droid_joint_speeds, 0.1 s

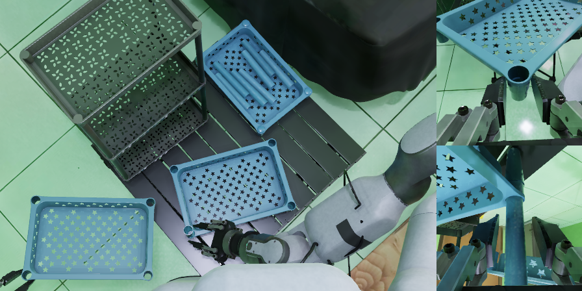R joints 5 66 -111 118 -114 -1 -41, 187 105 98, 20 70 -68, -96 28 1, 37. L joints 142 -51 -77 -91 -36 -28 66, 94 458 191, 53 -55 -64, -71 -70 1, 24. Camera 103 47 1340, 24 0 -97, -1 -100 0

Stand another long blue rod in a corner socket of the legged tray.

[0.15, -0.36, 0.07, 0.23, 0.41, -0.17, 0.16, 0.62, 0.00, 0.00, 0.00, 0.00, 0.00, 0.00, 0.00, 1.00]
